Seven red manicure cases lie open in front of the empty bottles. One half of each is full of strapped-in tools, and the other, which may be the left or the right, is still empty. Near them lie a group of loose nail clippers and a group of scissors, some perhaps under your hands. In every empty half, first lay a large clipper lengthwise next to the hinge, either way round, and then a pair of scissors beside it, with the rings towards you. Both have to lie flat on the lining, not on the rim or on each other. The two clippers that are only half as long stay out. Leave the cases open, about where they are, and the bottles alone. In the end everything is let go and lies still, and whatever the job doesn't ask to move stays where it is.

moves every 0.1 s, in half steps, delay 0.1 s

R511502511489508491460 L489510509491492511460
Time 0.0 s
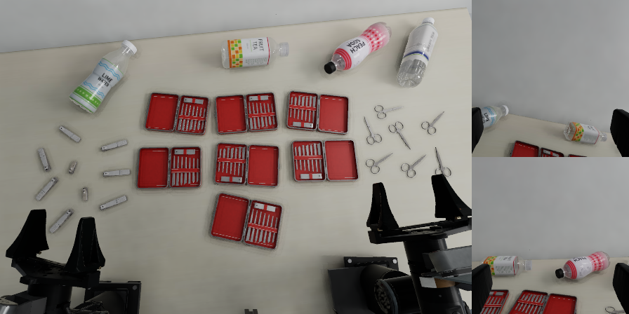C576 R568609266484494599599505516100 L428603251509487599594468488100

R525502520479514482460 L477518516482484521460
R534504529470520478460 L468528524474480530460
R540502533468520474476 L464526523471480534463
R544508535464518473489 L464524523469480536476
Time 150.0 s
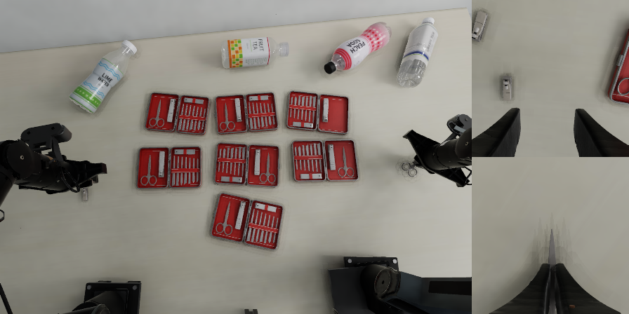C576 R612668289514598514569501427005 L410649272499600505598500520042

R436444548502470500496
R434452547500470502496
R432458549500470502496
R430464549502470502496
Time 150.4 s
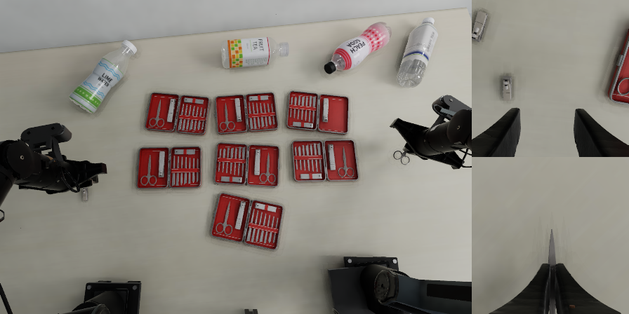C576 R602662297511598516580501440005 L410649272499600505598500520042

R428472549502470500496
R428478547500470500496
R428482549500472500496
R428484549500470502496
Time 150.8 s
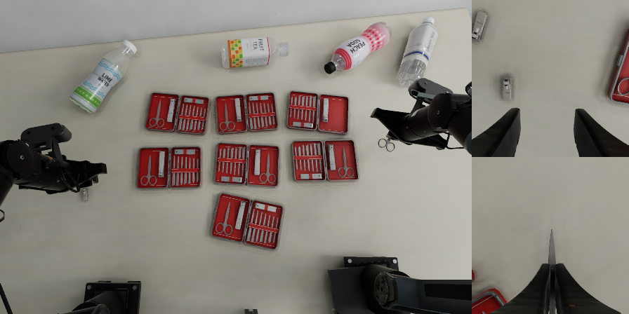C576 R591660305508598518589501454005 L410649272499600505598500520042

R428488547500470502496
R428490547500470502496
R426494547500470500496
R431496545502472500496
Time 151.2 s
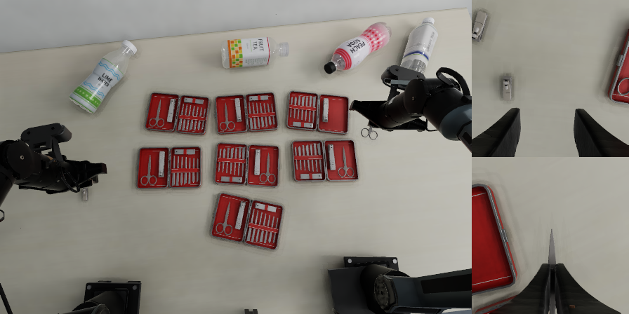C576 R579661313505598519595501470005 L410649272499600505598500520042

R450494532502480500496
R460496525502482500496
R464496523502484502495
R466498524502484502495
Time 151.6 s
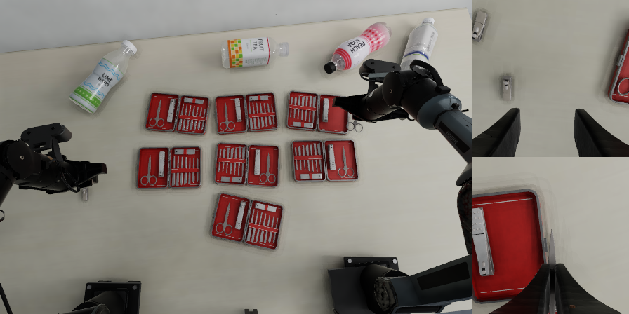C576 R573663317503598519598501480005 L410649272499600505598500520042

R468496524502486500495
R474492520502490500495
R481494515504494502495
R487496509
